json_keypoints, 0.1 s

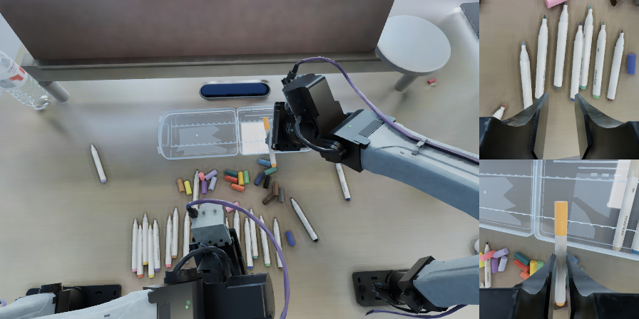R 340 -92 85, 54 34 -77, 11 -94 -33, 11. L 84 13 67, 54 -19 -82, 6 -96 27, 30. Camera 80 4 646, 35 -3 -94, -5 -100 1
{"right": {"points": [275.6, -132.8, 178.1, 338.1, -78.0, 90.2, 341.7, -106.8, 80.1]}, "left": {"points": [19.1, 36.2, 165.8, 85.2, -10.9, 74.0, 82.0, 37.1, 60.6]}}

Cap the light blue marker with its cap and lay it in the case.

{"right": {"points": [323.7, -132.3, 162.9, 389.1, -112.8, 63.7, 389.9, -132.7, 62.3]}, "left": {"points": [25.9, 44.6, 142.0, 101.0, 17.5, 49.0, 97.2, 67.0, 44.9]}}
